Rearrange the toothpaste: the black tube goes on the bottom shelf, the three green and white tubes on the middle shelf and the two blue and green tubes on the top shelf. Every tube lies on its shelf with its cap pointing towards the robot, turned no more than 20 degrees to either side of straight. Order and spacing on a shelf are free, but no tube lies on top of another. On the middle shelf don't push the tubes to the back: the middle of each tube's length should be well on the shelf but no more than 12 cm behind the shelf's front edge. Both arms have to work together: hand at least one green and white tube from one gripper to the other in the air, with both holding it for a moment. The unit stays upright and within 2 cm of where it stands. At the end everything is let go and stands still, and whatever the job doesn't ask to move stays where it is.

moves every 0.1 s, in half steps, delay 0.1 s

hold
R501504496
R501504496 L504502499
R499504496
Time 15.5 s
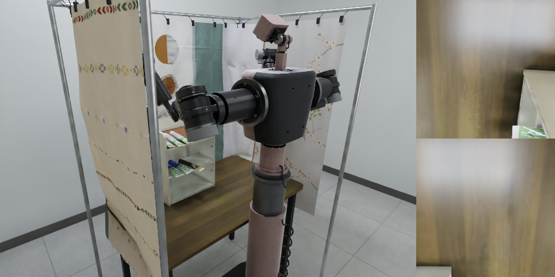C521 R599621633500600501563501423104e588564596 L434623497501600499435501576105e471565499

R499502498
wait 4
L505508503499504496500e500504500
L521528509499516488500e501512496
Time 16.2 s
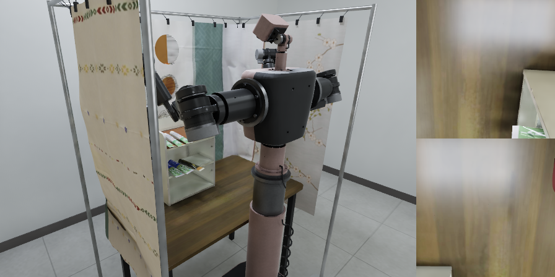C521 R599621633500600501563501423104e588564596 L435623497501600499435502576106e471566499

L544556515498530478500e502526493
L569578516497542466500e504536491
L594588518500546456500e505540486
L616586516505544451500e506544486
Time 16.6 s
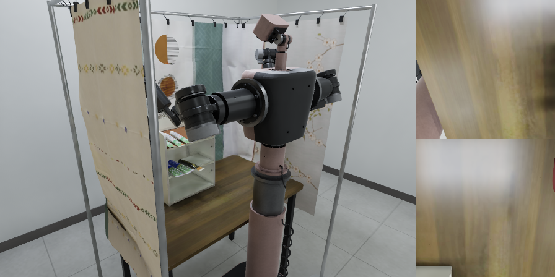C521 R599621633500600501563500423104e588564596 L446635501520598495457513590106e472571498

L626576513507540450500e508544485
L621558510510532454500e508538485
L601538506510524462500e507530488
L565520501506514476500e504518493
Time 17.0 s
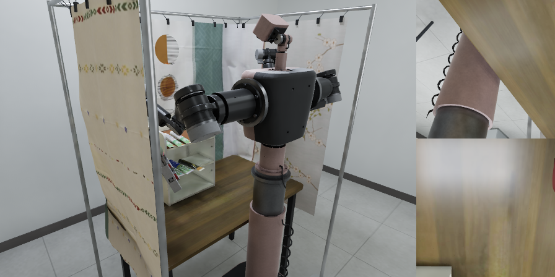C521 R599621633500600501563500423105e588564596 L471650504550586492489516598106e473578495

L525508499502504491500e503508497
L504502499
hold
hold
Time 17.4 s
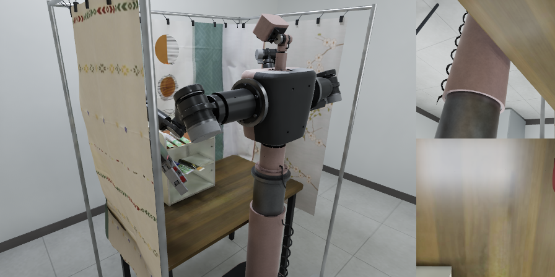C521 R599621633500600501563500423105e588564596 L476651504556583491494515599106e473580494

hold
L505504503e500502500
L513514509503504495500e499506498
L525524516506506490500e498510492
L542534524508506485500e499516490
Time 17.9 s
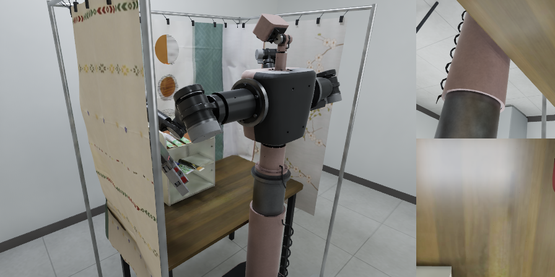C521 R599621633500600501563500423105e588564596 L478653506557581492496513599106e473581494

L560544529511506478500e498522486
L578546537513504473500e499528482
L598542541516502469500e501532479
L618536546517498462500e502534477
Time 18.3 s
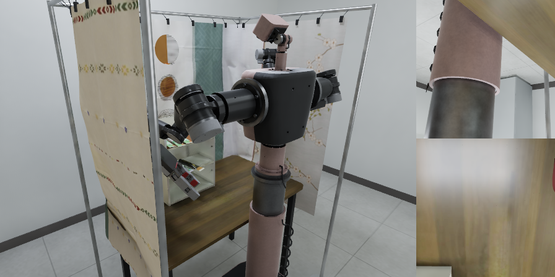C521 R599621633500600501563500423105e588564596 L492662514570571497501504600106e473586491

L632524551515490456500e501534473
L640506557512484453500e502536470
L642488563509476450500e504538468
L632474565507468448500e507538465
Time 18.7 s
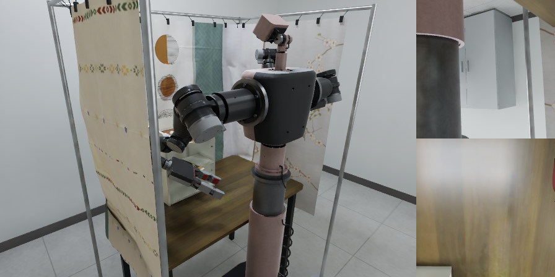C521 R599621633500600501563500423105e588564596 L520666526589545511491493599106e474594485

L616462574500462446500e508538462
L595456582493456446500e506536461
L567462577486454450500e513534463
L539468583480450451500e515532463
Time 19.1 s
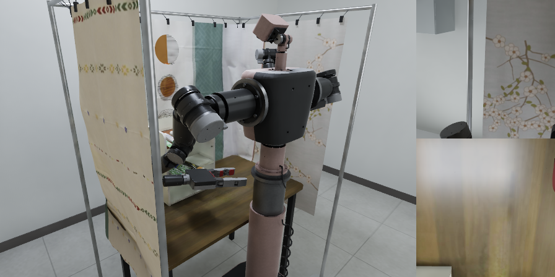C521 R599621633500600501563500423105e588564596 L543658543592509539461503592106e475602477

L515486579473450454500e510532460
L496504569469452457500e507532459
L484524554466456460500e507530459
L481544536463460464500e508524462
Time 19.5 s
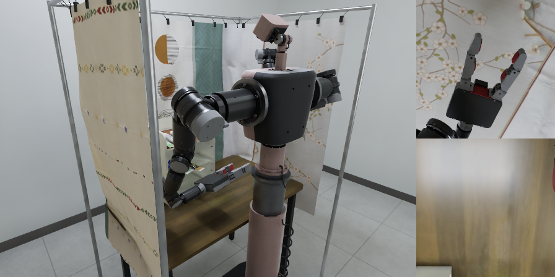C521 R599621633500600501563500423105e588564596 L544656560571492570437536568106e477607470

L481556522465466470500e508518469
L478552517470470473500e512516474
L485550506473478478500e509512479
L493540498479486485500e501506487
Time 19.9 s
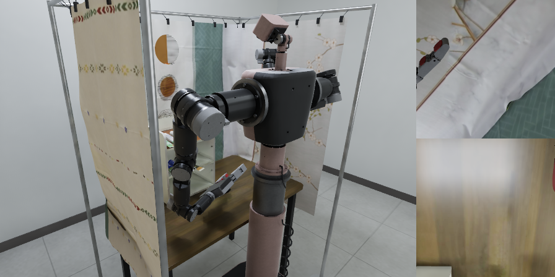C521 R599621633500600501563500423105e588564596 L540667565550498586434564540106e479611464

L496522499490492492500e498504494
L498510499e499502498
hold
hold
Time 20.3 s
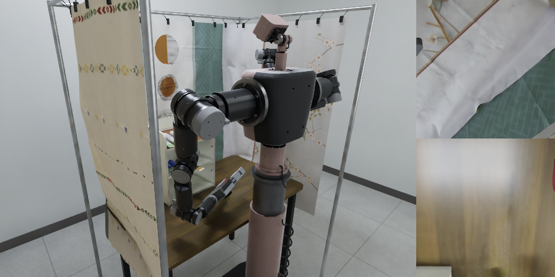C521 R599621633500600501563500423105e588564596 L538672565546502589436570531106e480612462

hold
hold
L504502501498500499500e493496504
L514506506494504500500e485490512
L530508512490512501500e476482525
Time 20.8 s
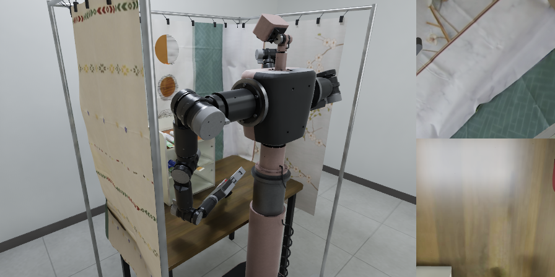C521 R599621633500600501563500423105e588564596 L540672565546503589436571531106e479611463

L543506519488516503500e468472534
L555498520489520505500e465464539
L562486520489524507500e460456544
L563472518491526511500e455446548
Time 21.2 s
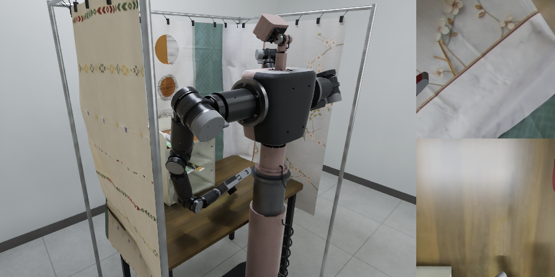C521 R599621633500600501563500423105e588564596 L551673568558512581439572533106e473605470

L562458516496528516500e455440548
L561446512503528520500e460436544
L551440511508526523500e465434541
L541438507511524524500e470434535
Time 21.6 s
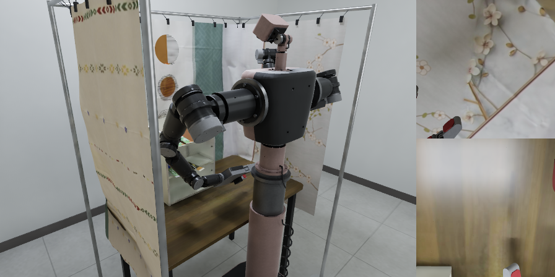C521 R599621633500600501563500423105e588564596 L565665570571522567438565544106e464593480

L531440508513520523500e475438530
L523446508514516519500e482448524
L515458508512512515500e488462516
L505476505507506511500e492476508
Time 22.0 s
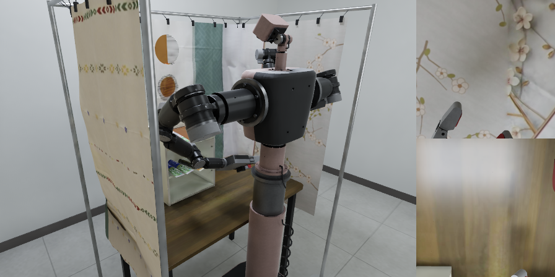C521 R599621633500600501563500423105e588564596 L571654571575529559436550558106e460581485

L501490502e497490503
hold
hold
hold
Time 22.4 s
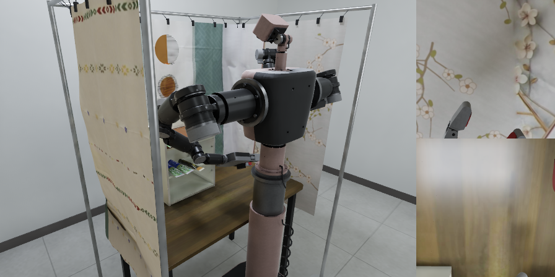C521 R599621633500600501563500423105e588564596 L572652572576530558435547560106e459579486

hold
L501502502e502500501
L499504504e502502501
L500506508498496501500e504502501
L502508514495494504500e504504501
L505510517493492504500e506504500
L502508522495490504500e509506502
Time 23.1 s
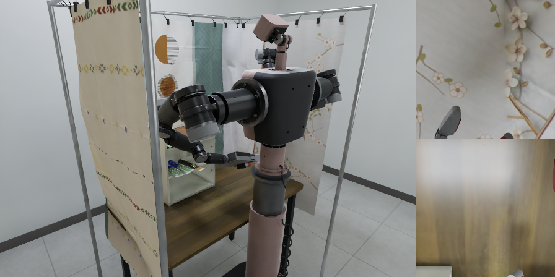C521 R599621633500600501563500423105e588564596 L571654574573533560432547556106e459579486

L500514523493490504500e509506502
L500514523491488505500e511506503
L499512525489486507500e511506503
L496514524488484508500e511506503
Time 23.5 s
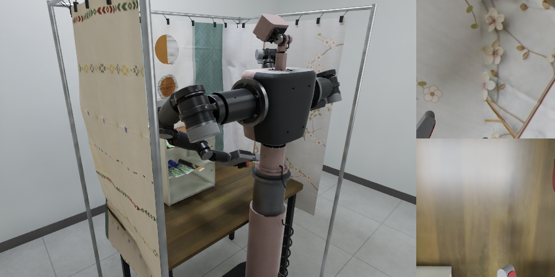C521 R599621633500600501563500423105e588564596 L570657579566540564425547547106e461580487

L492510523489484507500e513508501
L489508522489484507500e513508503
L484508519488484508500e514506505
L481506515485482506500e516508504
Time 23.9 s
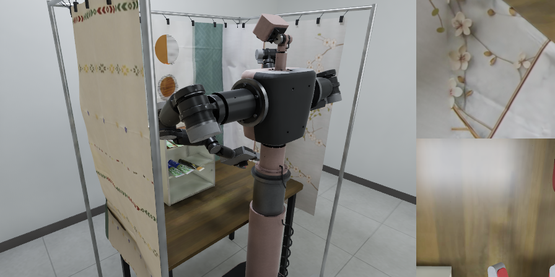C521 R599621633500600501563500423105e588564596 L567660584555549568418546533106e464582487

L477504513485480506500e516508504
L474502509486480508500e518508503
L468498505484480509500e518508503
L465496499483480507500e518506503
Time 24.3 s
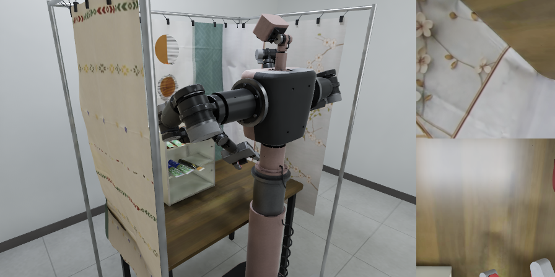C521 R599621633500600501563500423105e588564596 L561661586541560568411543515106e467584488

L459494495485480506500e516506504
L456494489484480509500e518506503
L455492485484478509500e520506505
L453488480485478506500e518504503
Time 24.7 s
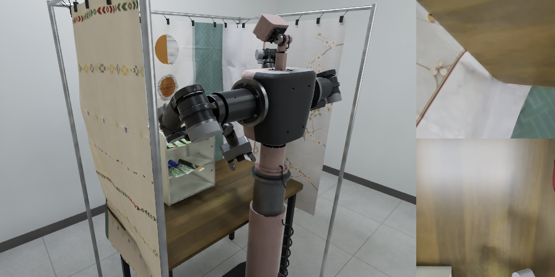C521 R599621633500600501563500423105e588564596 L551661584526571565408538496106e470585489

L451486474485480504500e513504503
L448488471483480505500e513504503
L447488467483480507500e516504504
L451486464485482504500e514504505
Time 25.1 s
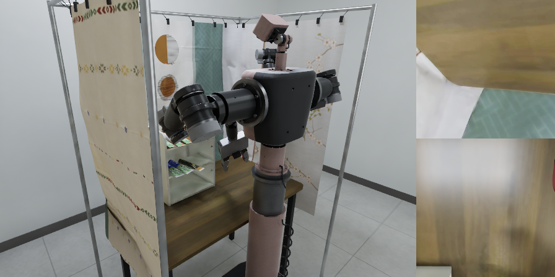C521 R599621633500600501563500423105e588564596 L540659577513580559408531477106e473586490

L454486461486482504500e511502503
L455488458486482504500e511502503
L458488460486484504500e511502503
L462488461486486502500e511502503
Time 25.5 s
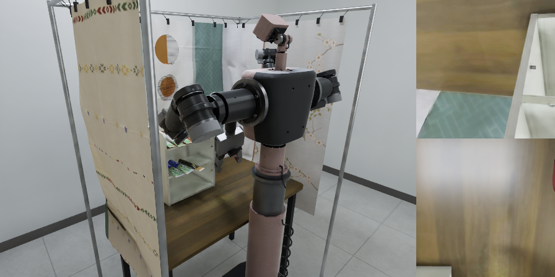C521 R599621633500600501563500423105e588564596 L529656568502586551411525462106e476586490

L467490461488486501500e509502502
L472490466490488503500e509500502
L478492471492490502500e507500502
L483494476494492500500e504502501
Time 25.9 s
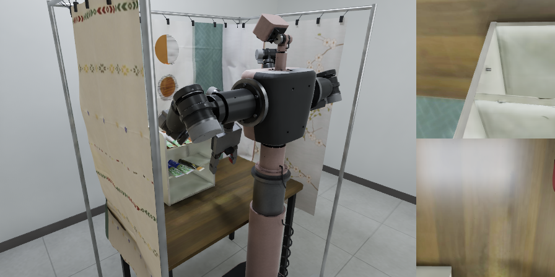C521 R599621633500600501563500423105e588564596 L522654560496590543414519452106e478586491

L489496482496496499500e502502501
L494498491498498501500e502500501
L497500497e504498501
hold
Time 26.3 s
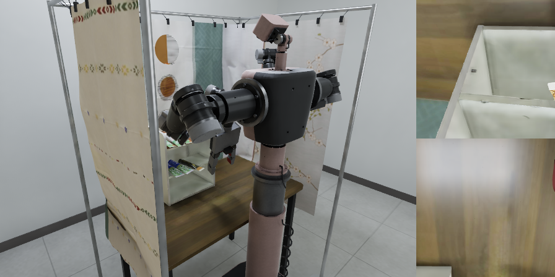C521 R599621633500600501563500423105e588564596 L520653557495591541416518449106e478587491

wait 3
L489498499499496502500
L477496500497492505500
L473496501498490507500
L473496499498490507500
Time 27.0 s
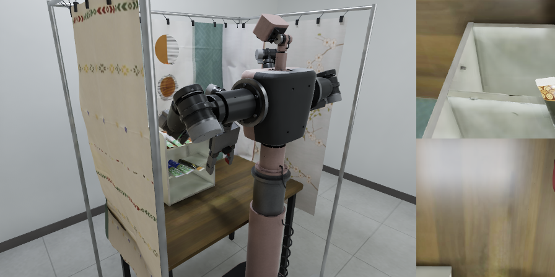C521 R599621633500600501563500423105e588564596 L517653557491592539418515445106e479586492

L475496499498492507500
L473496501498492507500
L475496501498492507500
L477496500499492504500
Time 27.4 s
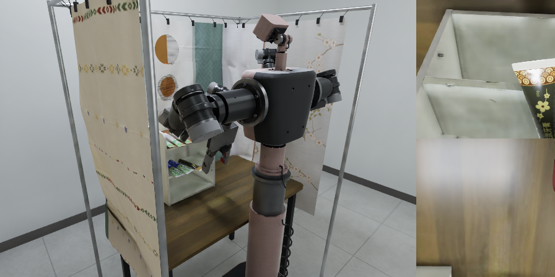C521 R599621633500600501563500423105e588564596 L511652557484592537421510440106e480584493

L479496499499494504500
L479498499499494504500
L482498501499494504500
L488498501
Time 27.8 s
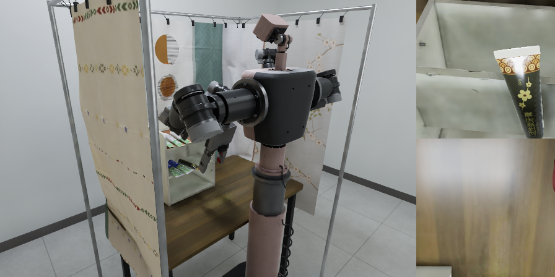C521 R599621633500600501563500423105e588564596 L507652557479591535423507436106e481583494

L490498501499496502500
L487500499499496504500
L489498499499496504500
L489498499
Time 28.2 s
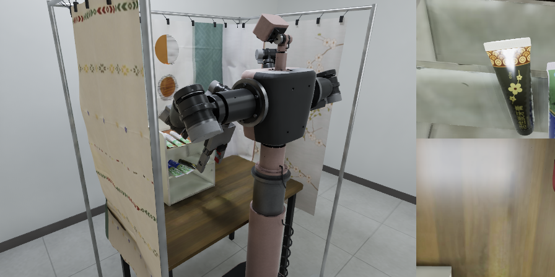C521 R599621633500600501563500423105e588564596 L504651557476591534425505434106e482582495

L490498501499496502500
L490500501
L494498500
L494498500501498502500
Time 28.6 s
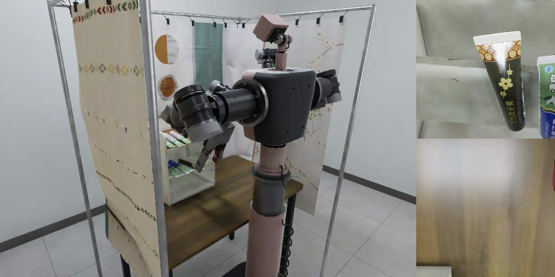C521 R599621633500600501563500423105e588564596 L502651557473591532427503432106e482581495

L494500502
L494500502498498501500
L494500500
L496498499501498502500
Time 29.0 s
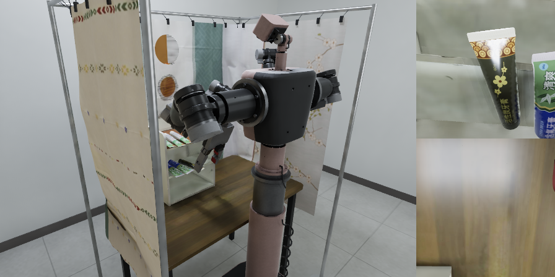C521 R599621633500600501563500423105e588564596 L500651557472591531428502431106e482581495

L496498499
L496500499
L496500499498498501500
L496500501
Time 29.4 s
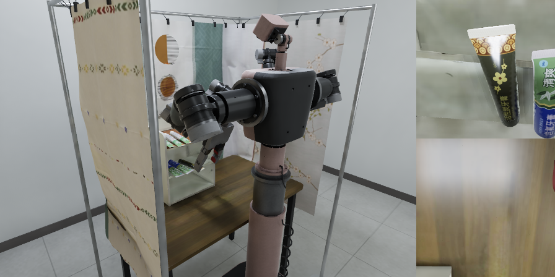C521 R599621633500600501563500423105e588564596 L500651557471590531428501430106e482580496

L494498502501498502500
L494498500
L496500499
L496500499498498501500e508506500
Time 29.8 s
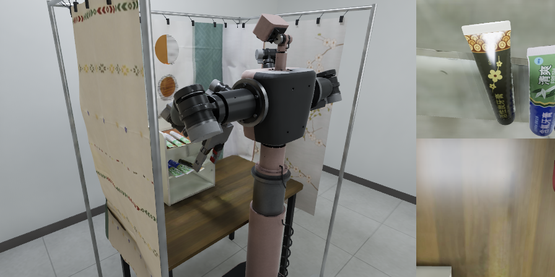C521 R599621633500600501563500423105e588564596 L499650557470590531429501430106e483580496

Le510506499
hold
hold
hold
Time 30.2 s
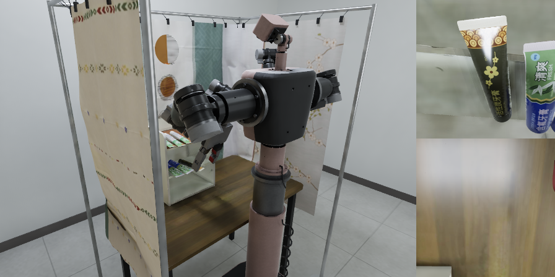C521 R599621633500600501563500423105e588564596 L498650557469590530430500429106e483581496

hold
L492500510503498503460
L484500519504494505460
L483500521503494503500
L484500523503494503493
L484500523503494503500
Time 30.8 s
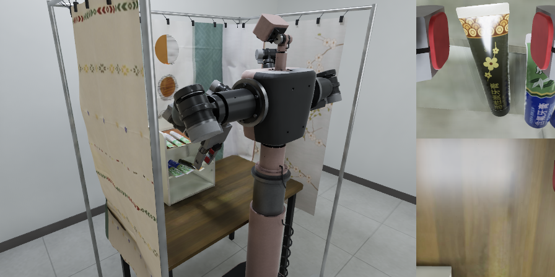C521 R599621633500600501563500423105e588564596 L495651560466589530432499427058e484580496

L483498521503496503510
L481500522503494503500
L489500513503496503507
L491500513503498503500
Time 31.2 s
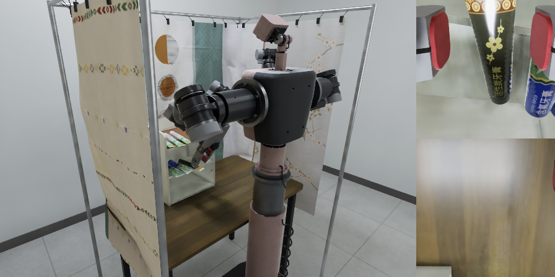C521 R599621633500600501563500423105e588564596 L492651565462587531435499424059e486579497

L484502519503496503500
L481502522503494503500
L483500521503494503500
L483500521503494503506
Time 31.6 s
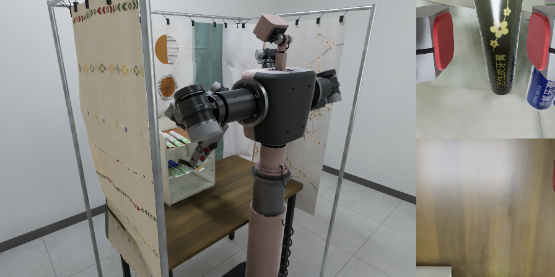C521 R599621633500600501563500423105e588564596 L488651568459586532437499422059e487578497

L488502516
L489508511502498501505
L487514512
L488516509
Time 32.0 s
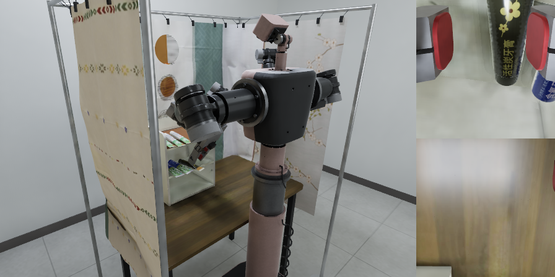C521 R599621633500600501563500423105e588564596 L486651572457584533439500421059e488578498

L489516507
L489516507
L491514506500500500508e507510496
L495508504e508508498
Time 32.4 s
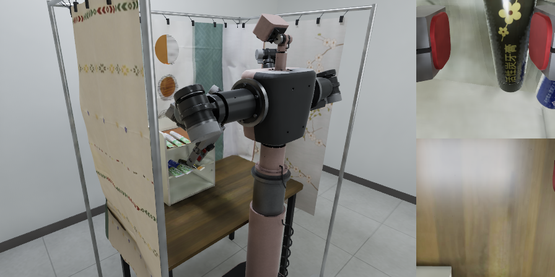C521 R599621633500600501563500423105e588564596 L484655574457584533439500421058e487579497

L500508506
L501506510
L505504509
L506502509
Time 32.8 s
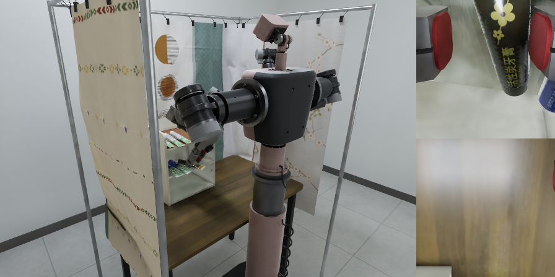C521 R599621633500600501563500423105e588564596 L483656576457584533440500420060e488580497

L506502509
L504502505500500500505
hold
L499502498
